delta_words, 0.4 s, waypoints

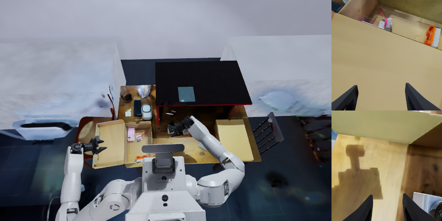R 63 1332 603, -59 79 -14, -24 -1 97, 37. L -450 1290 493, 65 65 40, 51 1 -86, 57. Camera 1491, 1 85 53, 100 -1 0

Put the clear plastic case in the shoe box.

R right 104 down 27 away 5 tipaway 1 ccw 2 tipright 2 close 1 L tipaway 0 open 1
